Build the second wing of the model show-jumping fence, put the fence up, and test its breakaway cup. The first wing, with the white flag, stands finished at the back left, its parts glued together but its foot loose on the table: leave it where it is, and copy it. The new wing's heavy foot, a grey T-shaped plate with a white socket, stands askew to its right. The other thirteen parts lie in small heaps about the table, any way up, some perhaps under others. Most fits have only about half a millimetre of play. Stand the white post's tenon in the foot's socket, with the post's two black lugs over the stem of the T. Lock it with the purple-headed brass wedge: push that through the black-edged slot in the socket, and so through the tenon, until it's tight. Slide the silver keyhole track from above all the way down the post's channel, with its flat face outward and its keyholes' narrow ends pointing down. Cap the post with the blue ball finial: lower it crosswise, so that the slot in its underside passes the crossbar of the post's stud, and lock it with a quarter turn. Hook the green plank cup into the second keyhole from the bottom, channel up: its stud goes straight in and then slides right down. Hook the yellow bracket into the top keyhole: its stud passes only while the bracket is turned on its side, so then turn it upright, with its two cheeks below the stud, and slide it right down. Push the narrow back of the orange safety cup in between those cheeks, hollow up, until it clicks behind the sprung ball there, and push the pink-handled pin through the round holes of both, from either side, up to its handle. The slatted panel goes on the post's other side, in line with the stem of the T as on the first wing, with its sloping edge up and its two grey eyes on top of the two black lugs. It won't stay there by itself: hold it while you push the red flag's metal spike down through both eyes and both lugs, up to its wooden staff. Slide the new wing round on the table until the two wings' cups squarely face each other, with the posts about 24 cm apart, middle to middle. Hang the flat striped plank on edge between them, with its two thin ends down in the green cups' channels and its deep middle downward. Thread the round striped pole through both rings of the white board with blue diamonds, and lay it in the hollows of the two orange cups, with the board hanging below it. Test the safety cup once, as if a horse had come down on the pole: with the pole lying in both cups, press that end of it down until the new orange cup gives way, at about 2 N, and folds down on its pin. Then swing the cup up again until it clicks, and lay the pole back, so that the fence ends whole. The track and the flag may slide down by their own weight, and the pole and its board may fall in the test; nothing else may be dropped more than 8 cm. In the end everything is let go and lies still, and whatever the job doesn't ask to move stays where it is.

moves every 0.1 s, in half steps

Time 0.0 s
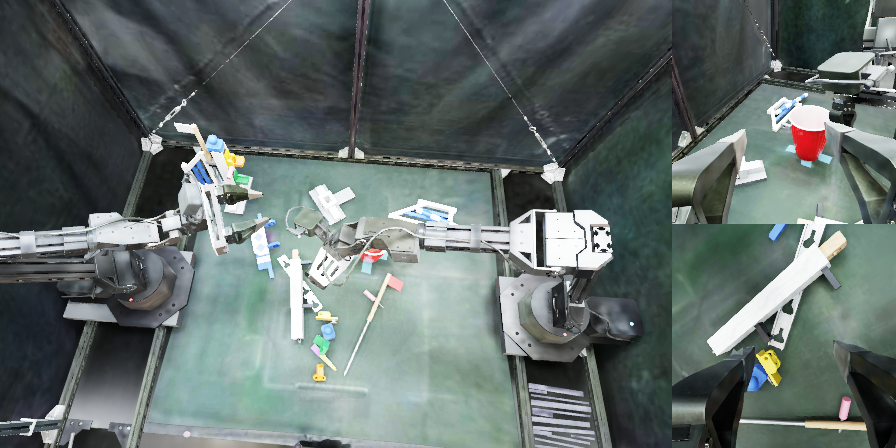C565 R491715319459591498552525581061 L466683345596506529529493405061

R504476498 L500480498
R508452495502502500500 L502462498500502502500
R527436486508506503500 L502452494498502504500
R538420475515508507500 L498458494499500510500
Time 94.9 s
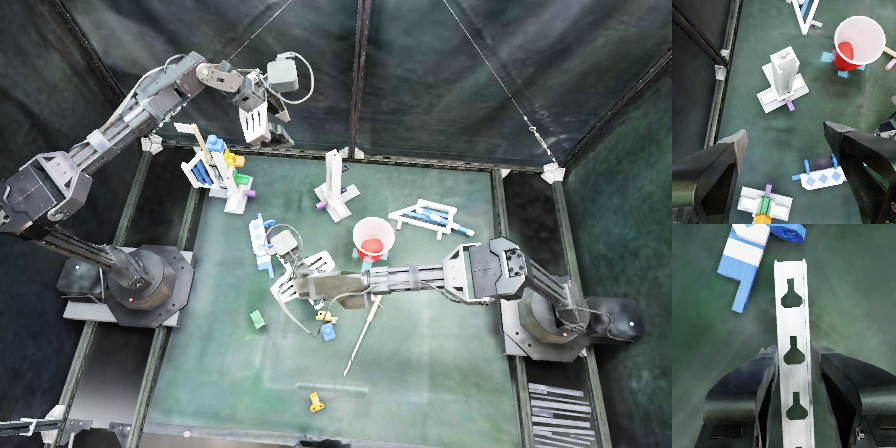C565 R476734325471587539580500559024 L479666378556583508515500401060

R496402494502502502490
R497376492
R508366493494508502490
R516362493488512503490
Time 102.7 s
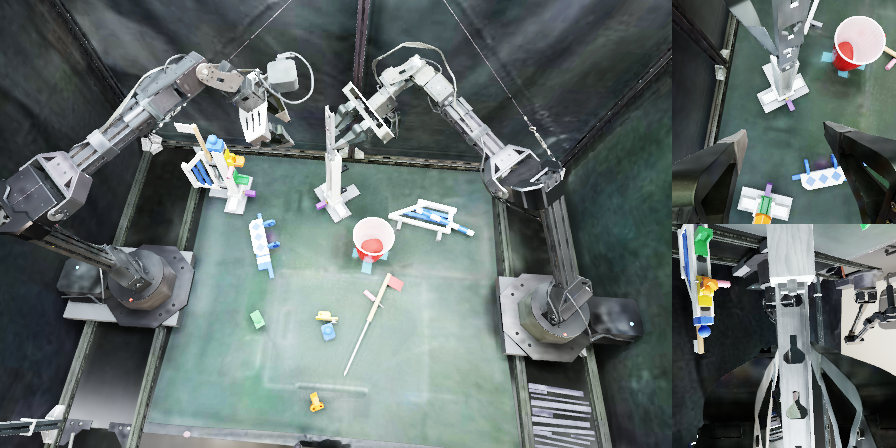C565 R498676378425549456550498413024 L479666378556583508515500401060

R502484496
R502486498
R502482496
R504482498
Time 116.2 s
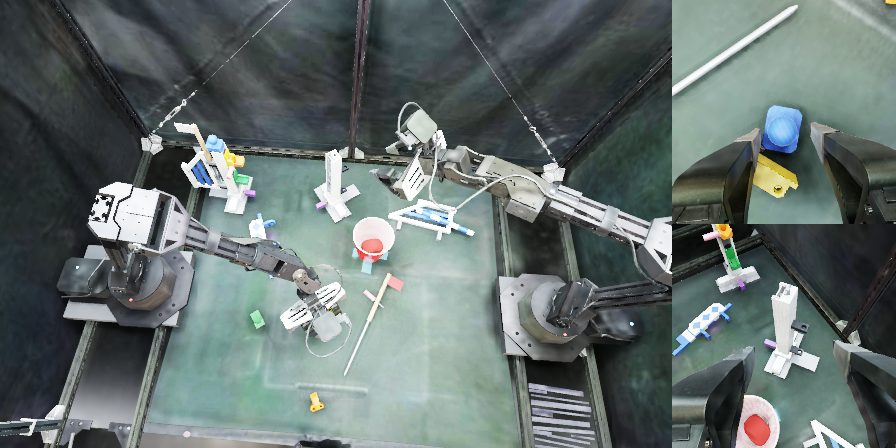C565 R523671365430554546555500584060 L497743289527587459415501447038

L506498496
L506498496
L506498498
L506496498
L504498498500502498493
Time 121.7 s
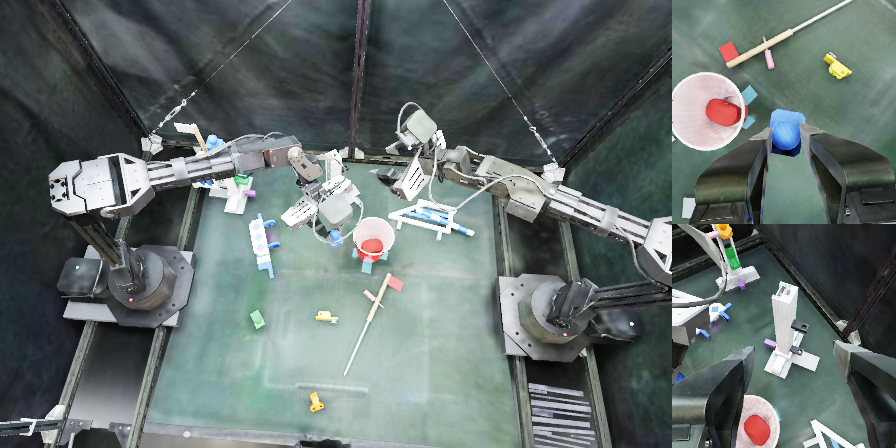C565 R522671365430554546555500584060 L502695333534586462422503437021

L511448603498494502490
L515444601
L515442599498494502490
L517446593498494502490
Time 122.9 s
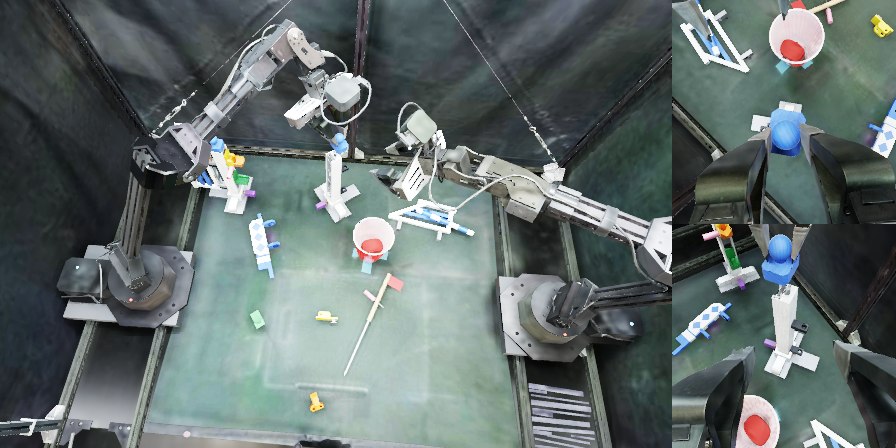C565 R522671365430554546555500584060 L504671375537586466429503430021

L496534524
L495534520498500502490
L497536514
L498534504
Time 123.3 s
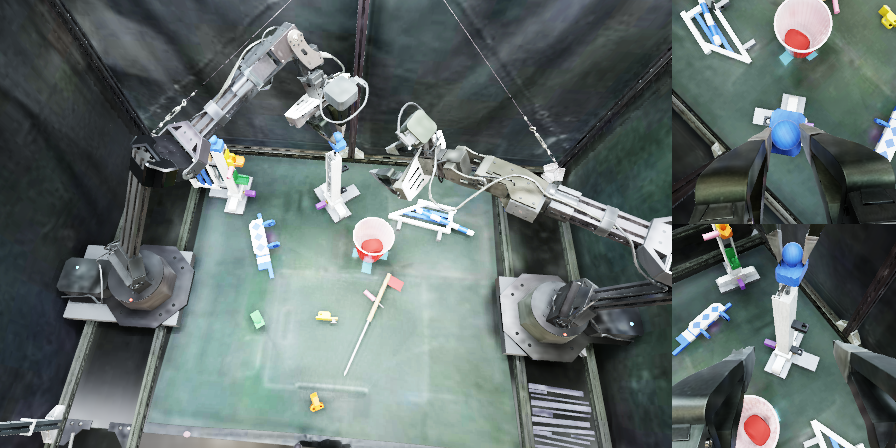C565 R522671365430554546555500584060 L504676379537587466430502429021

L498524496
L496514494
L496508494
L495506492
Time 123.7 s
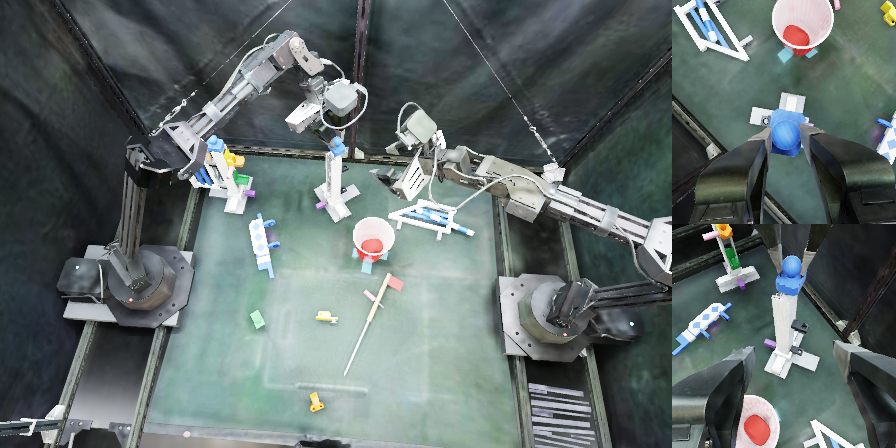C565 R522671365430554546555500584060 L503680379537587466430502429021

L495510492
L496504494
L498502494
L498498494
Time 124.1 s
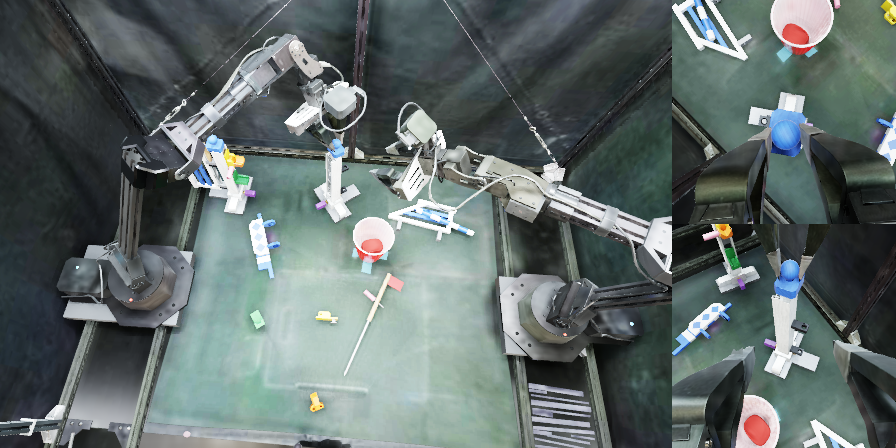C565 R522671365430554546555500584060 L503681379537587466430502429021

L498498496
L498498496
L498498496
L500496496
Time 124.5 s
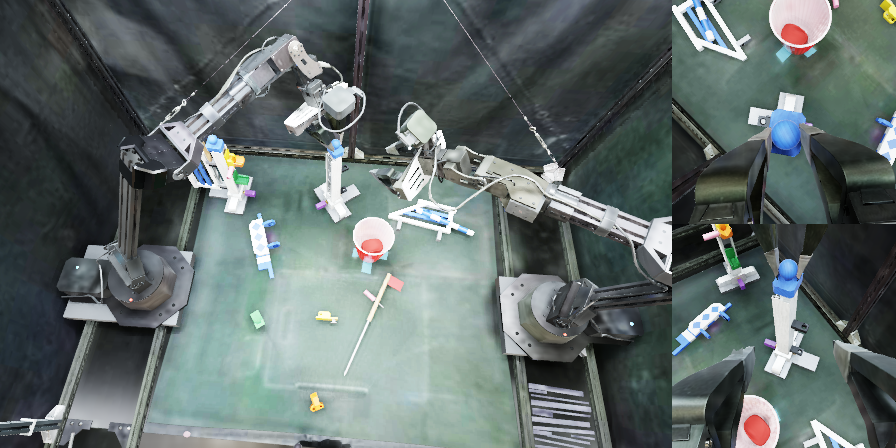C565 R522671365430554546555500584060 L503681378537587466429502429021

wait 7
L500504502
L500506502
L498508502
L498512500
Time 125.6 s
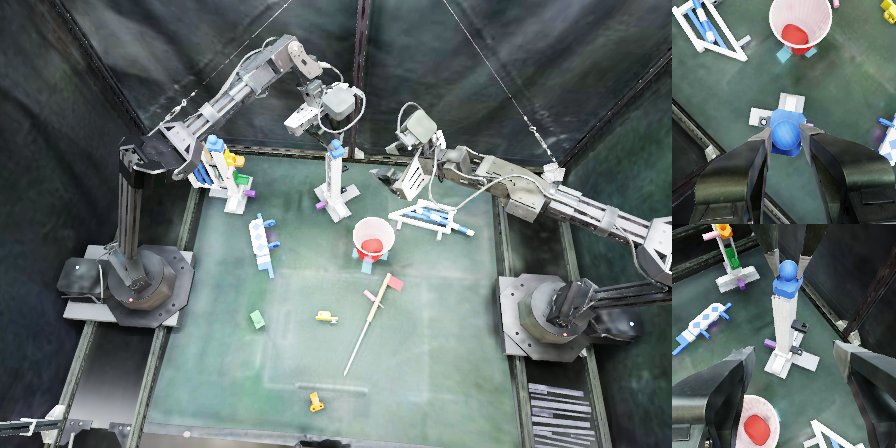C565 R522671365430554546555500584060 L503681378537586466429502430021

L498512502
L498510500
L498512500
L498512500
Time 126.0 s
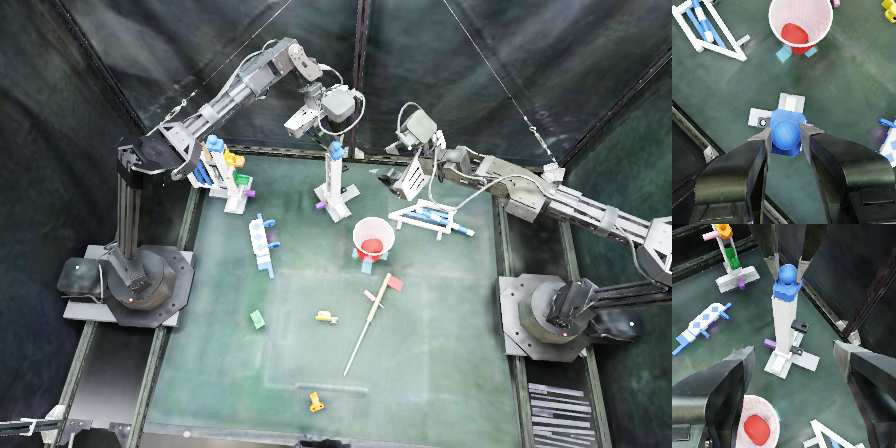C565 R522671365430554546555500584060 L503682378537586466429503430021

L498514502
L500516500
L498518500
L500518498
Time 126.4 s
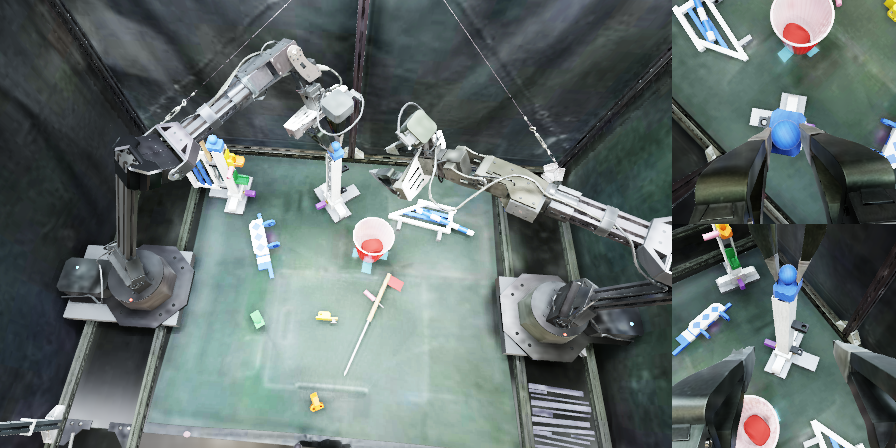C565 R522671365430554546555500584060 L503683378538586466429504430021

L500518500
L500518500
L500516500
L500514498
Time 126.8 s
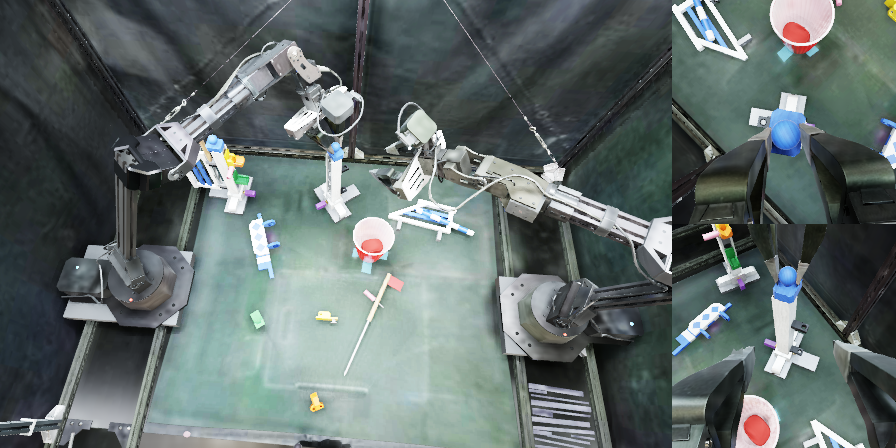C565 R522671365430554546555500584060 L503683378538586466429503429021

L500512500
L502512500
L502510500
L500510500
L502508498
L500508500
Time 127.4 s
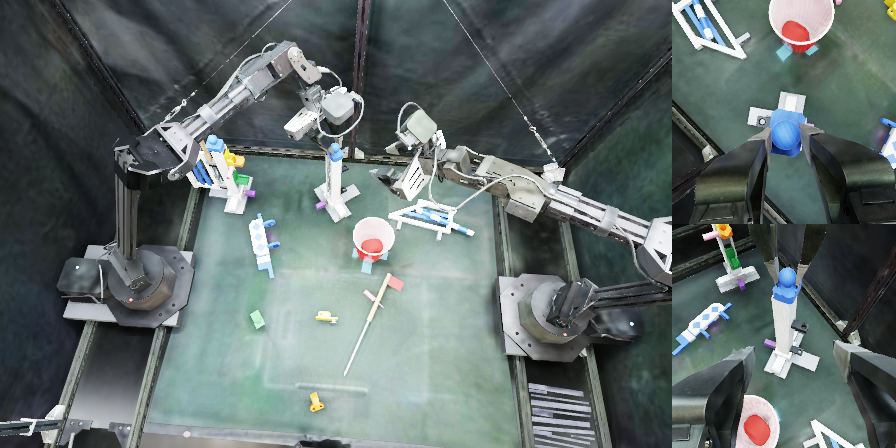C565 R522671365430554546555500584060 L502684378537586466429503429021

L500506500
hold
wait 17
L500500502502484502490
L502500500500470502490
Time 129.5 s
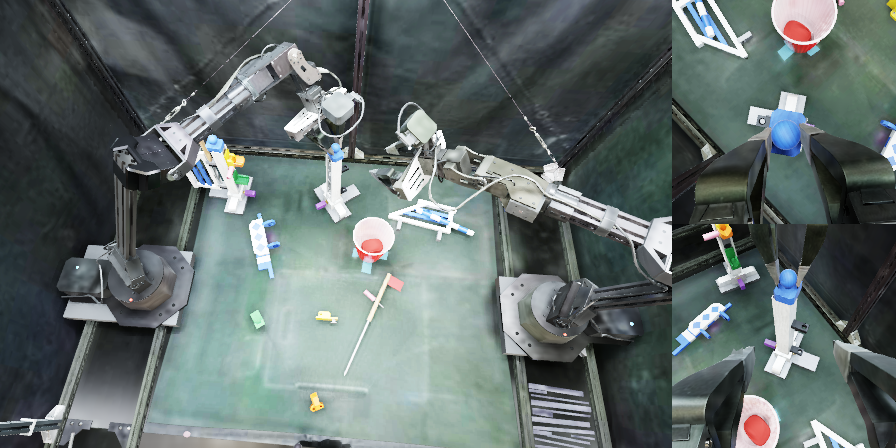C565 R522671365430554546555500584060 L503685379539586468433502426021

L502500500500458502490
L500500500502456500490
L500502498502456500490
L500498500502456500490
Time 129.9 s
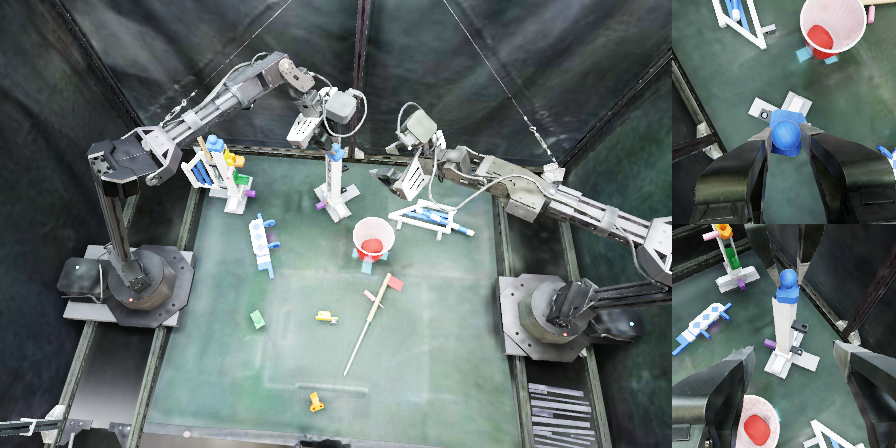C565 R522671365430554546555500584060 L503685379546586479455502411021

L500502500500456502490
L502500498502458500490
L500502500502458500490
L502500498502458500490
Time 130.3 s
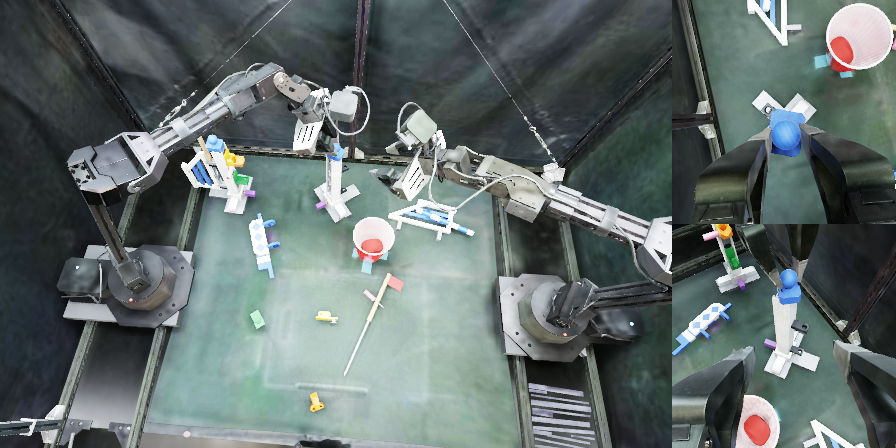C565 R522671365430554546555500584060 L503685380550587492481502402021

L500500500500456500490
L500500500500456500490
L502500500502456500490
L500502498502458502490
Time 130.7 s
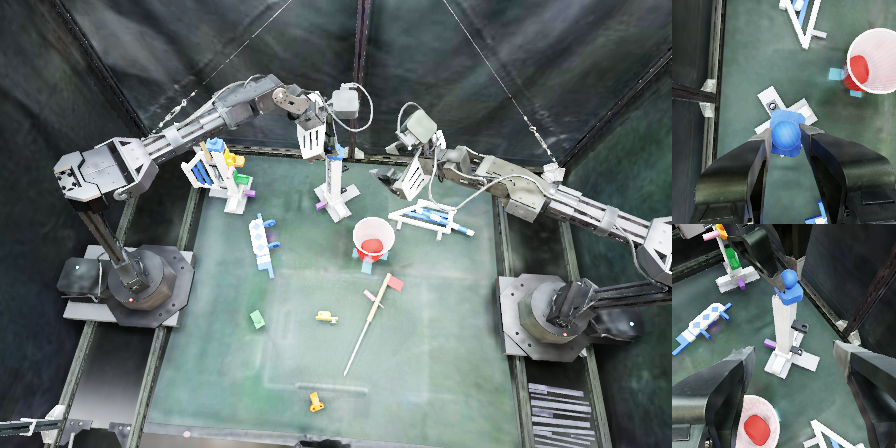C565 R522671365430554546555500584060 L503685380550587506509502400021

L500502500502458502490
L498502500500458502490
L498500500502458500490
L498504500500458500490
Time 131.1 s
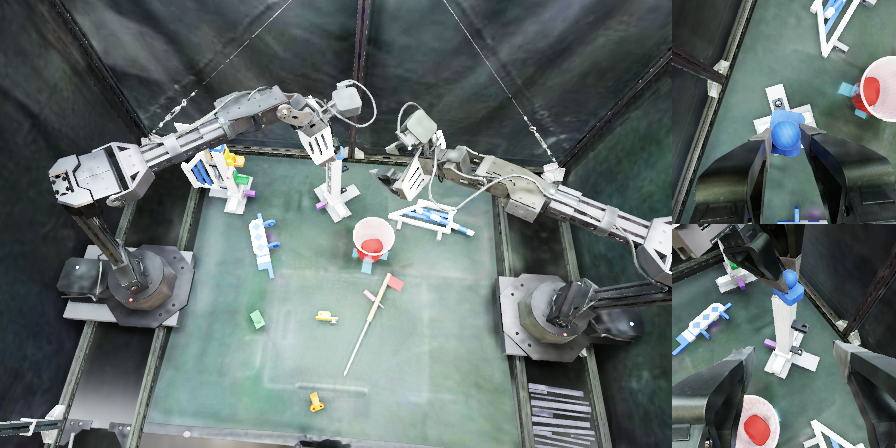C565 R522671365430554546555500584060 L503685380546587519535502406021

L498502500502458502490
L498502500502458502490
L500500500502458502490
L498500502500458502490
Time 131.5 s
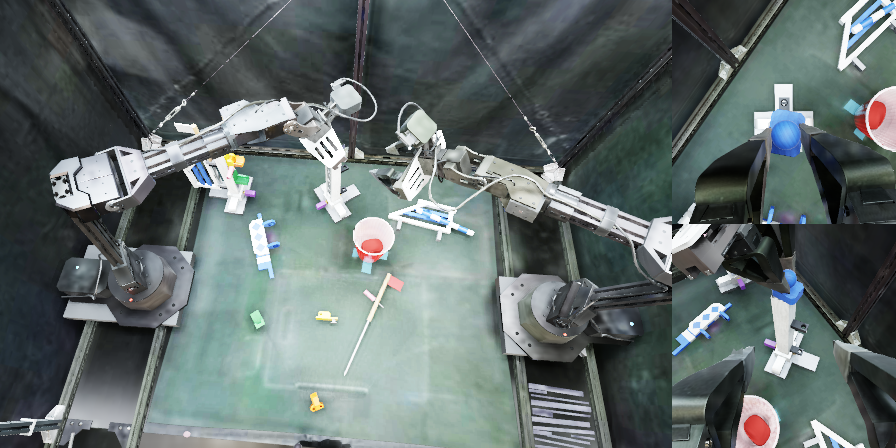C565 R522671365430554546555500584060 L502685381539587531559502419021

L502500502500466502490
L500500502502474502490
L502502502502484502490
L502502500502494502490
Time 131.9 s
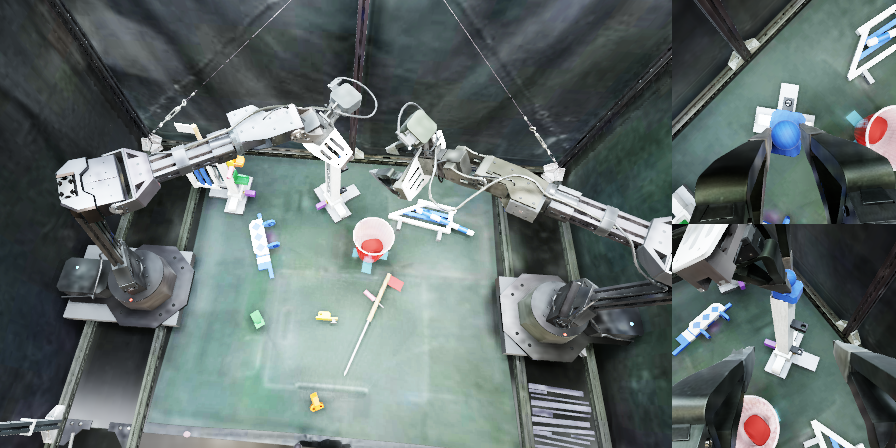C565 R522671365430554546555500584060 L502685381534587536570502428021

hold
hold
hold
hold
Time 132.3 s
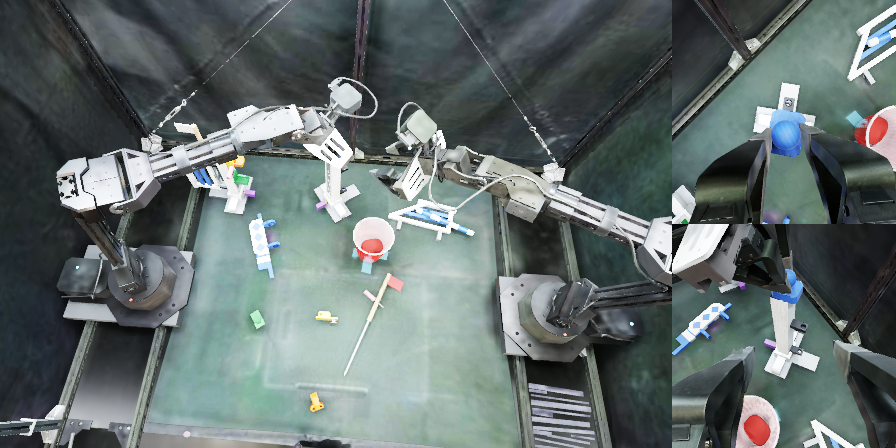C565 R522671365430554546555500584060 L502685381534587537570503428021

hold
hold
hold
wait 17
R509492491502500502500 L500500500500500500514
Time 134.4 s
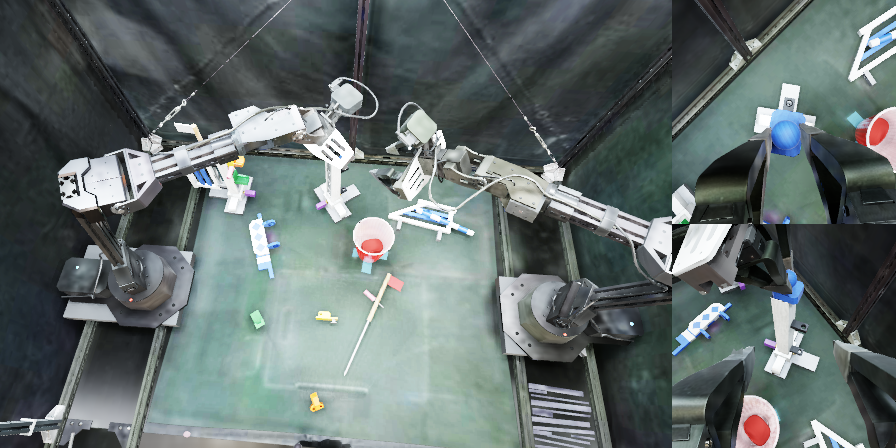C565 R523671365430554546555500584060 L502685381534587537570503429021

R519480485 L500500500500500500514
R511510483505500510500 L500494498500500498511
R499550486507498516500 L498488494
R493550490505498512500 L499488492
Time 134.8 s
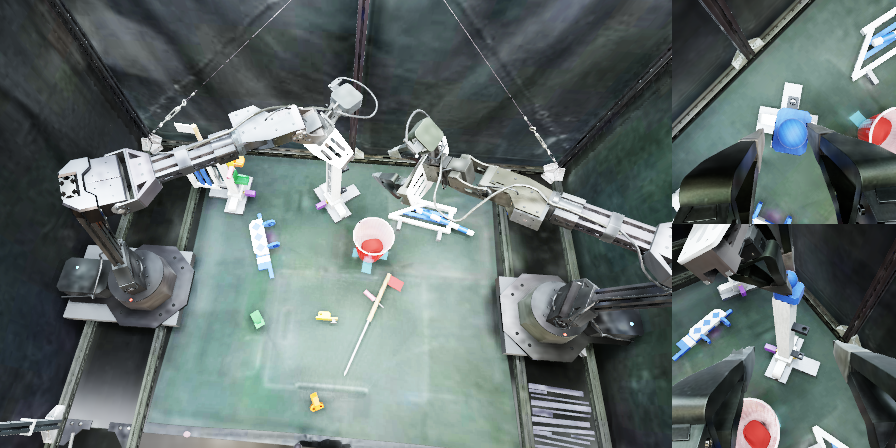C565 R524673364427548548555500584060 L502685381533587537570504429032

R495558488505498512500 L495480490
R497576488507498512500 L493472484
R501588482507498514500 L491460483
R506588477507498514500 L493452480
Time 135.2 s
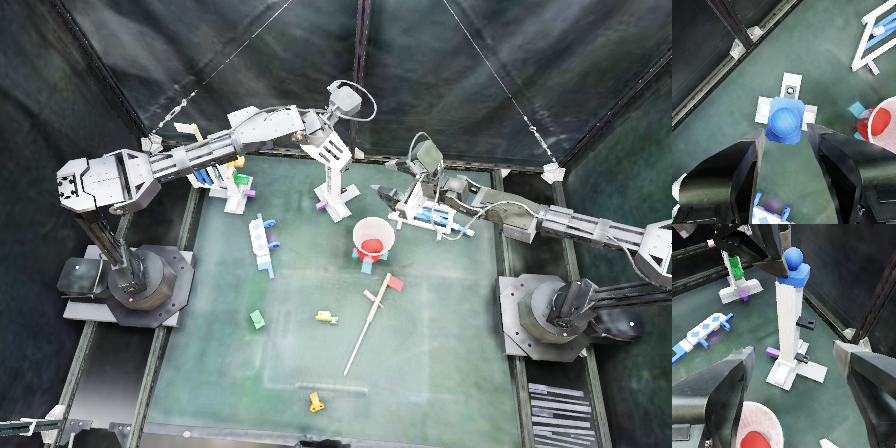C565 R523684363423539550554500584060 L500685379530589535570505429033

R516586473509498513500 L486430475500496494500
R524582470509498513500 L481410463497492490500
R532572468507498512500 L478442449493484488505
R536560465507496512500 L478480443489478489505
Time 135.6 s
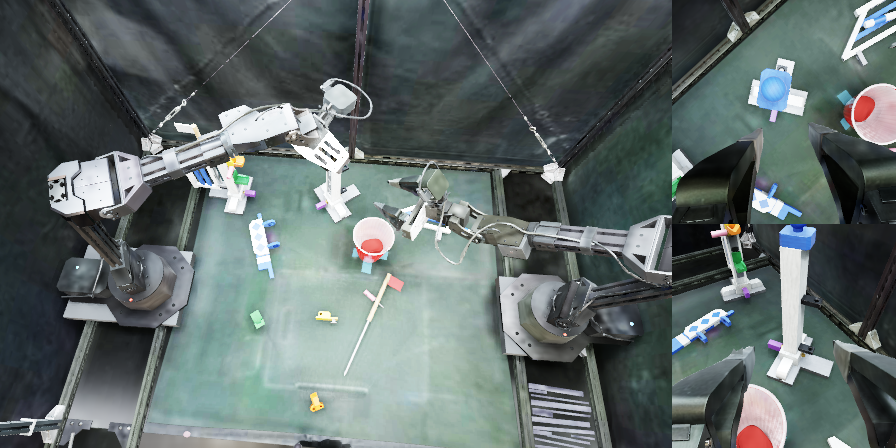C565 R527695359419528552554500584060 L497679371528590533576501434036

R530548468505496510500 L478502449489480491500
R528540472504498506500 L477518454490480495500
R526536474502498504500 L475526454488478495500
R524532476502498504500 L475528454490478495500
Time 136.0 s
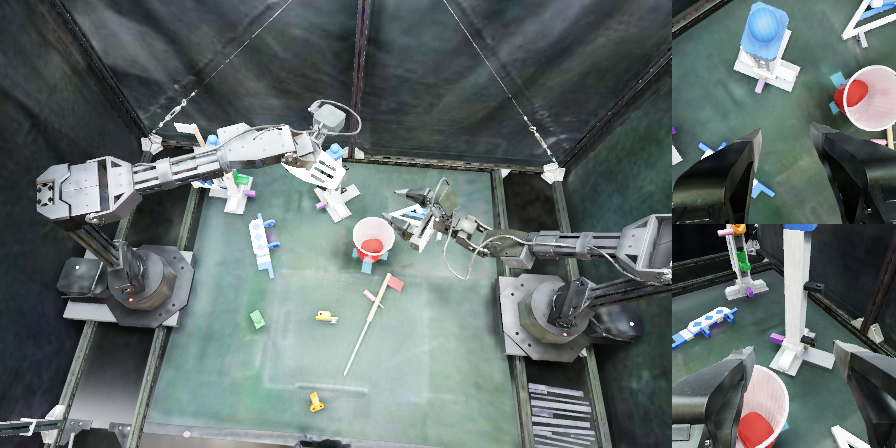C565 R531699355417521552553500585060 L493687362522593528584496447037

R517526483 L475530452490478495500
R511520489 L472530450487478493500
R507520489 L473530452488478495500
R507518491 L472530450488476495500
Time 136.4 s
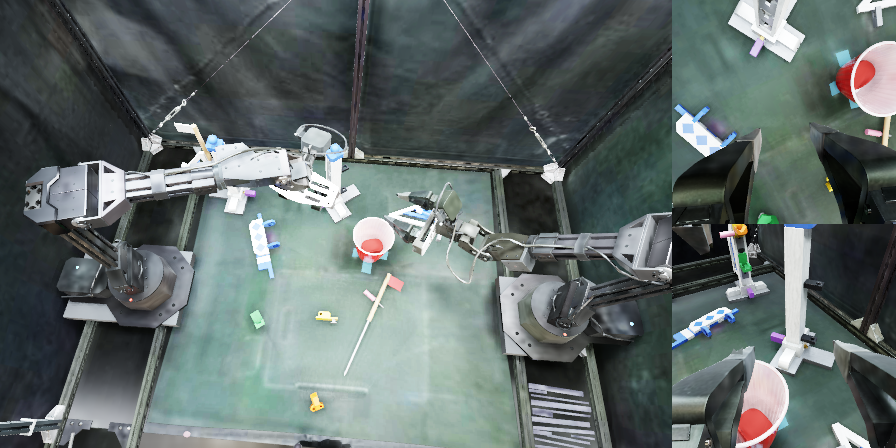C565 R532700354417519552553499585060 L487696353518596523592493461037

R505516492 L472532448488476495500
R505516492 L474528450490478495500
R504514494 L474528448488478495500
R502508496 L472528444486476495500
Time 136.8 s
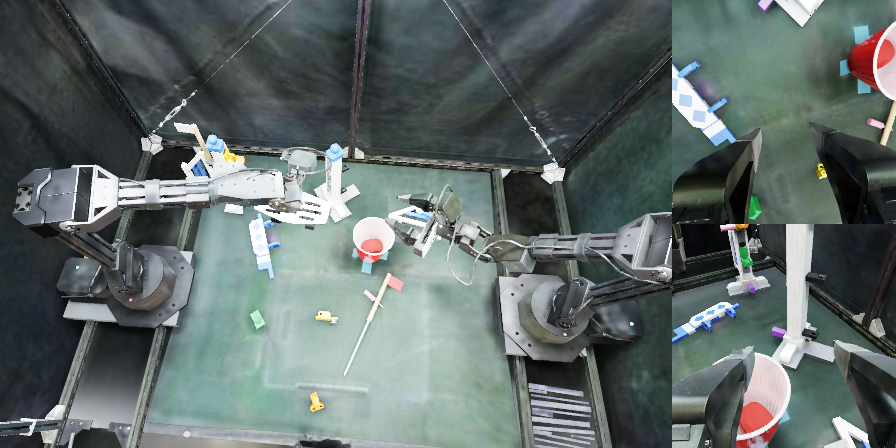C565 R533702353417521551552499585060 L482703343514597518597491476037

R504504500 L474526448488478495500
L472524448488478495500
L470526444486476495500
L475522452488478495500
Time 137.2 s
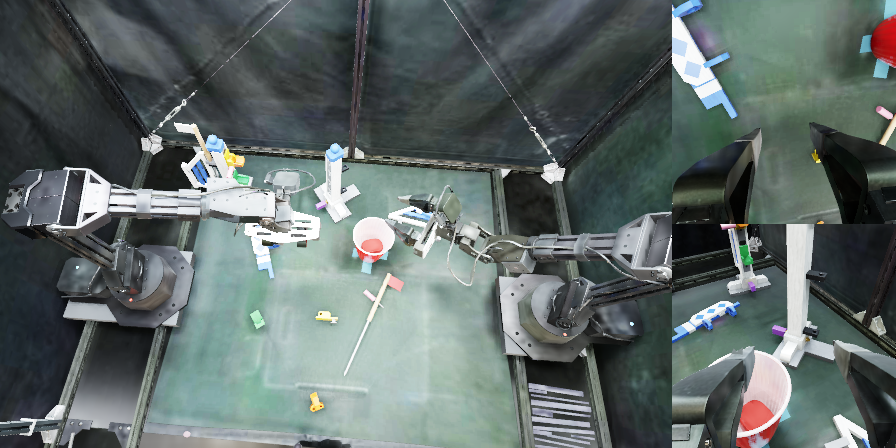C565 R533702353417521551552500585060 L476710333511599511599490492037

L474518448486478495500
L468522442484474497500
L472516450488478497500
L472514446486478497500
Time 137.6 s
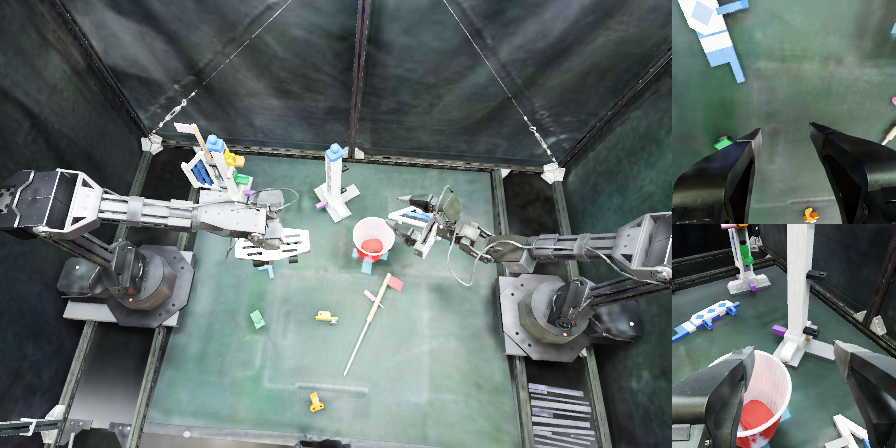C565 R533702353417521551552500585060 L470714323509599504599491509037

L468516442484474497500
L473512452488478497500
L470510448486478497500
L468508440484474497500
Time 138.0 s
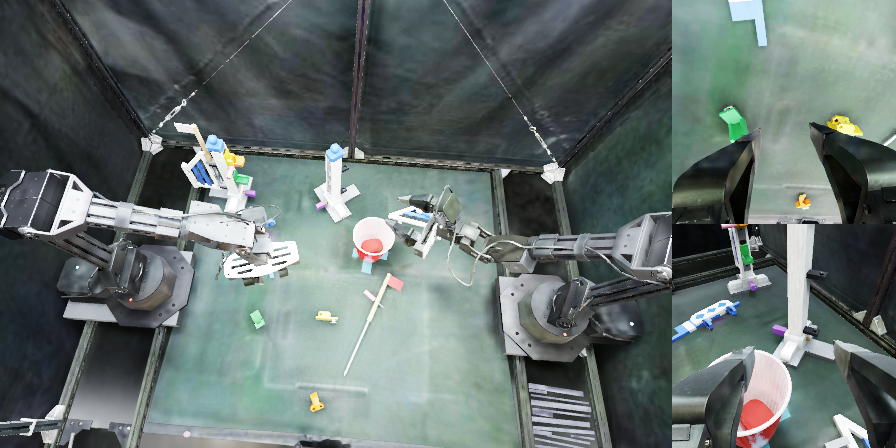C565 R533702353417521551552500585060 L464718314508600497597493525037

L475504452486478497500
L472508450486478497500
L468514444482472499500
L473510456486480499500
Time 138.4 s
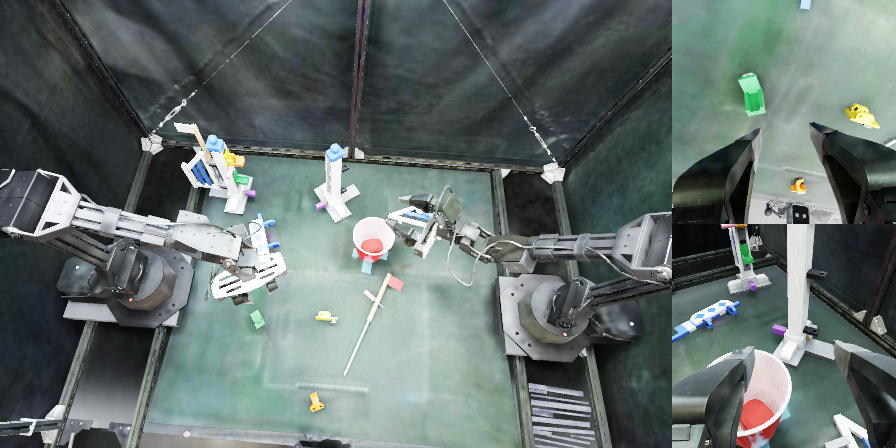C565 R533702353417522551552500585060 L459720304509599490592496540037

L479522461488484499500
L484534467490484499500
L486538467490484501500
L488534473492486501500
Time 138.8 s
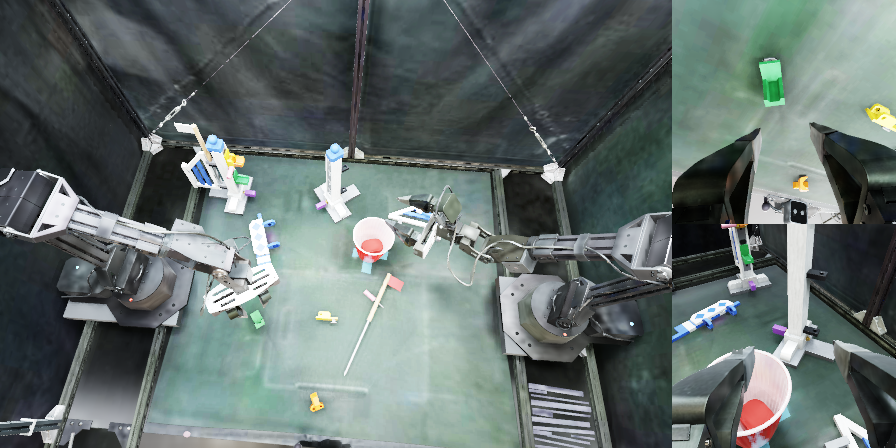C565 R533702353417522551552500585060 L455725298509598485587499549037

L491534485494490500500
L497532492
L500528498
L502522500
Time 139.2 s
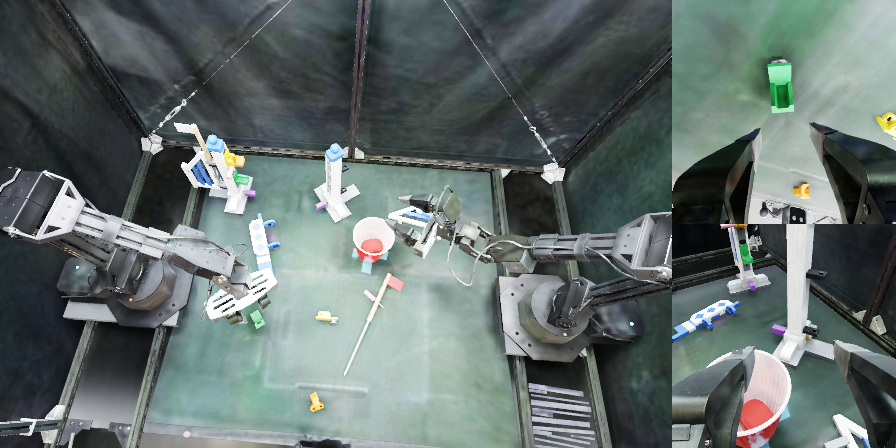C565 R533702353417522551552500585060 L455729296510598483586500551037

L500520500
L500518498
L500520498
L500518500
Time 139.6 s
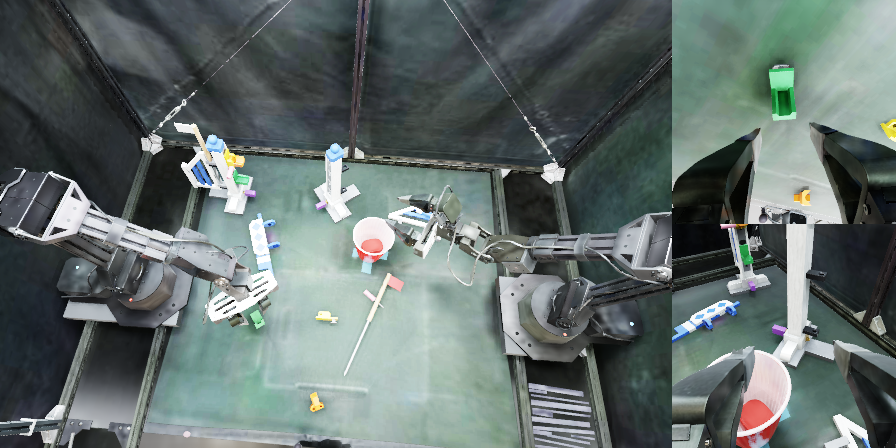C565 R533702353417521551552500585060 L454732296510598483585500552037

L500512500
L500506502
hold
hold
hold
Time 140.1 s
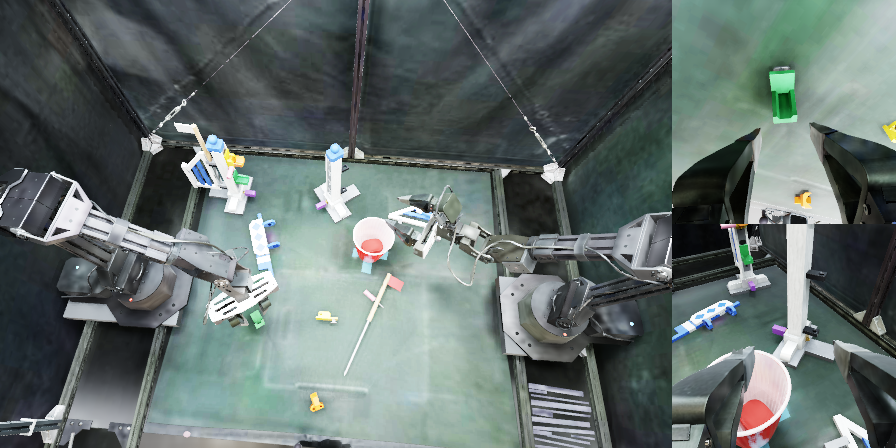C565 R533702353417521551552500585060 L454733296510598483586500552037

hold
hold
hold
hold
L502516498
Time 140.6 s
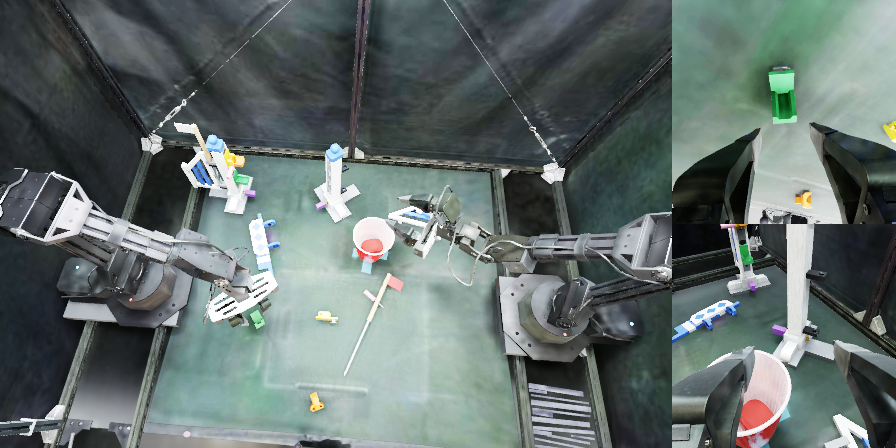C565 R533702353417521551552500585060 L454734296510598483586500551037

L504532494
L505548492
L507556489
L505548490
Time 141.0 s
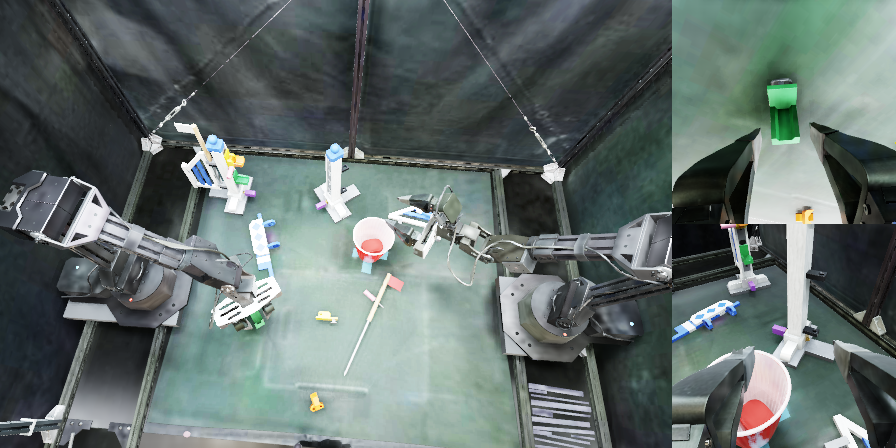C565 R533702353417521551552500585060 L455742295510598483586500552037

L503536492
L500520494
L500510496
L500504498
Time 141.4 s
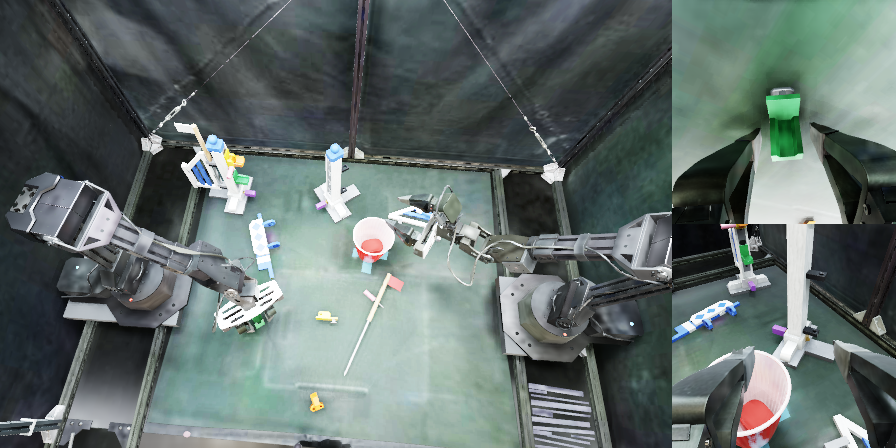C565 R533702353417521551552500585060 L456745294510598483586500552037

L498504500
L496504498
hold
hold
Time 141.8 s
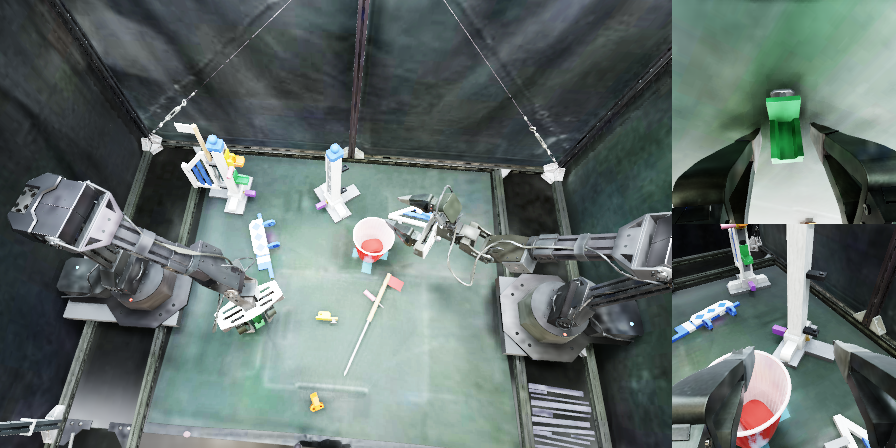C565 R533702353417521551552500585060 L456746294510598483586500552037

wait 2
L500500500500500500494
L500498500500502498494
L502498500
hold
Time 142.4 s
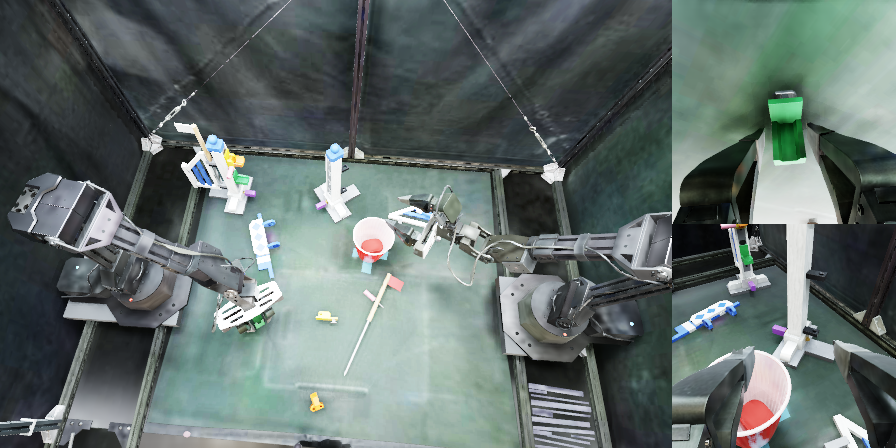C565 R533702353417521551552500585060 L455746294510598483586500551032

hold
hold
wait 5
L500498498500500500468
L500500500500500500468
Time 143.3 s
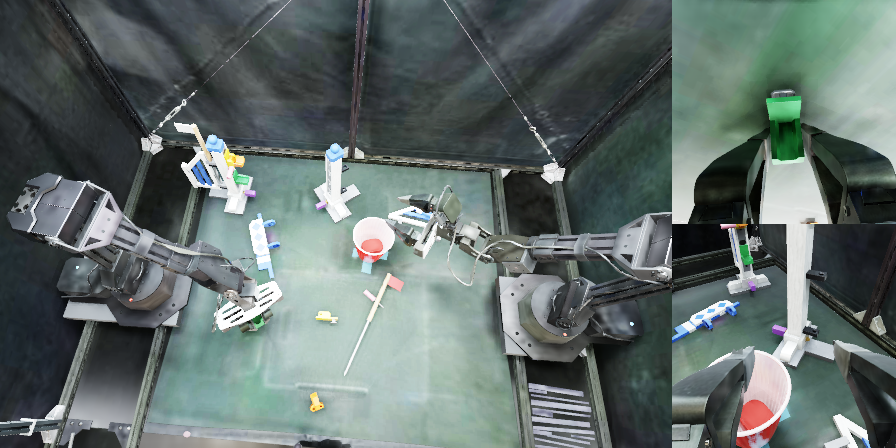C565 R533702353417521551552500585060 L456746294510598483586500551021

L500500500500500500479
L500500500500500500479
L500500500500500500479
L500492502
L500486502
L502472502
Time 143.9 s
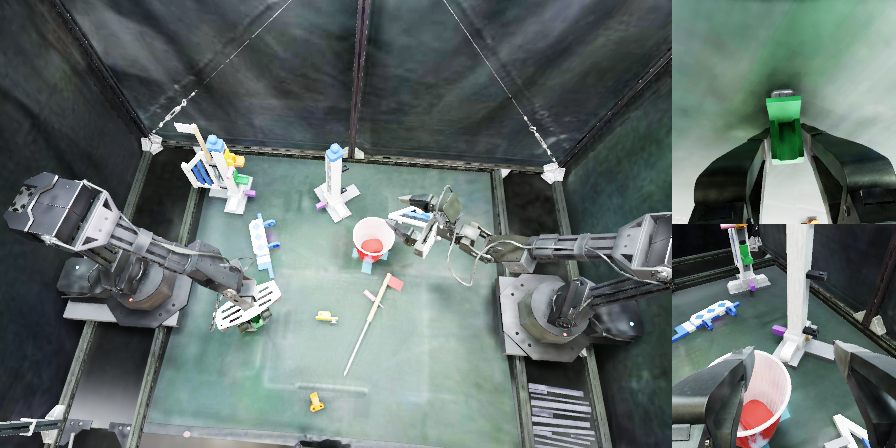C565 R533702353417521551552500585060 L455745294510598483586500551021

L504460502
L506450502
L506448502
L506464502
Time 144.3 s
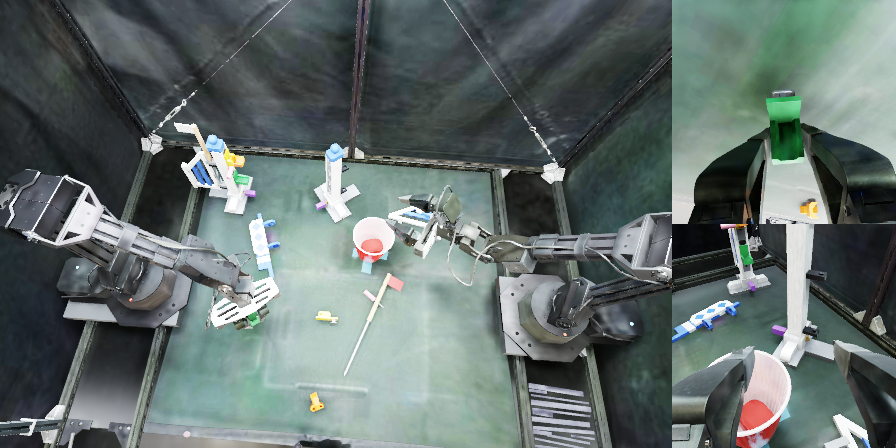C565 R533702353417521551552500585060 L454737294509598483586500550021

L506482502
L508492501
L508496501
L508496501
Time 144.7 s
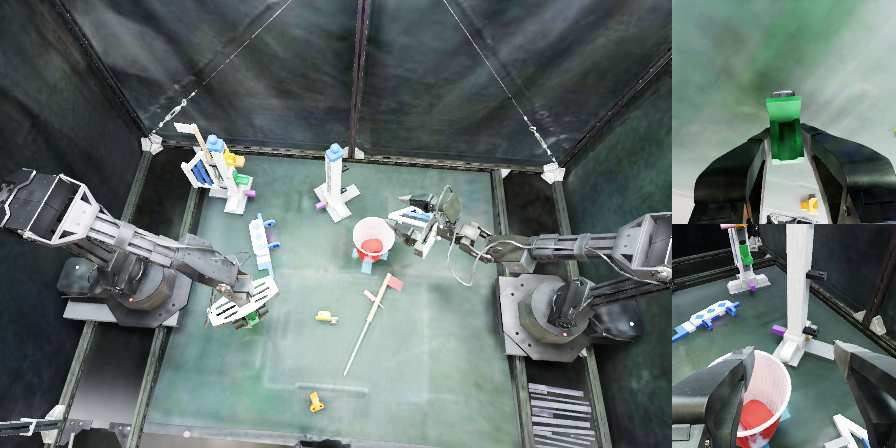C565 R533702353417521551552500585060 L454736294509598483587500550021

L510496501
L506498502
L504500502
hold
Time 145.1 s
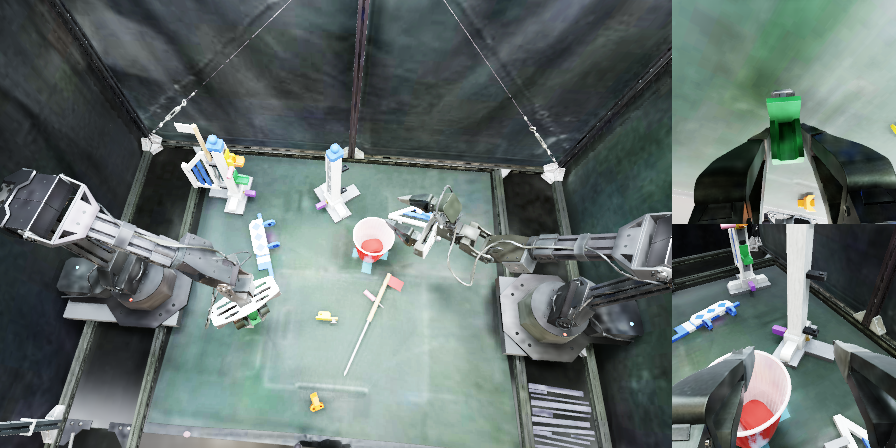C565 R533702353417521551552500585060 L455736294510598483586500550021

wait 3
L506476504500500498490
L510450505500502496490
L525450518503514486490
L538466527506524477490
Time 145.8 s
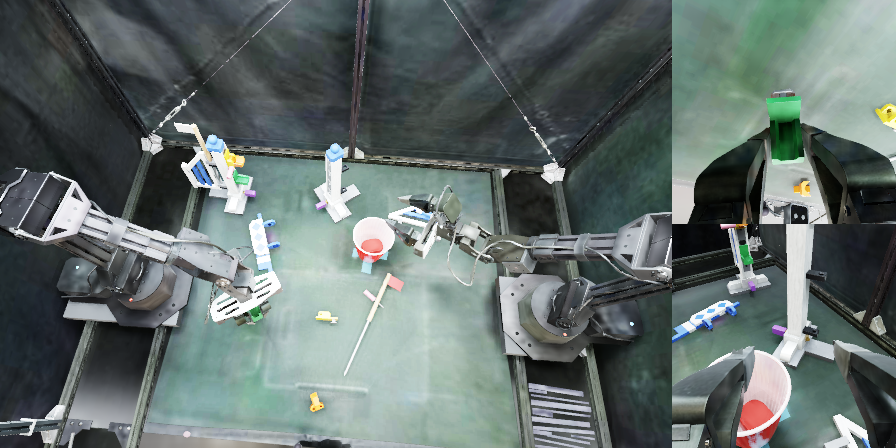C565 R533702353417521551552500585060 L458730296514598483589496546022

L547484537508530471490
L551492540510532469490
L551494544514530469490
L545500545516528471490
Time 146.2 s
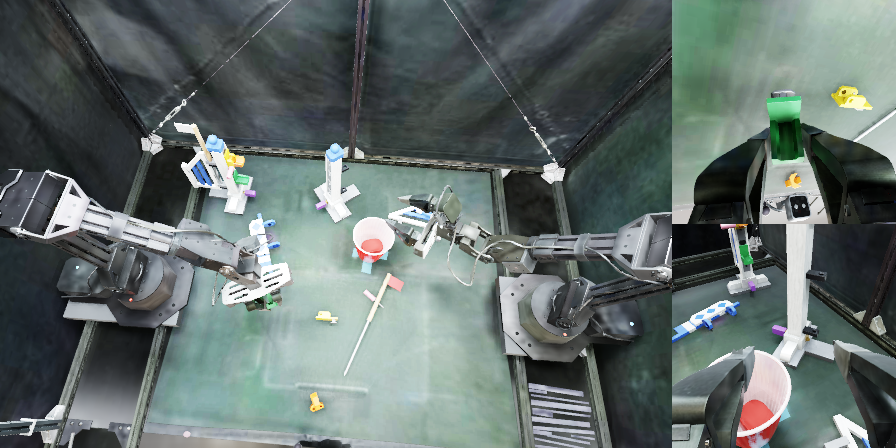C565 R533702353417521551552500585060 L468728303529595485593476528022

L539506547518530475490
L535510548520530476490
L532512552522528476490
L530512552524526476490
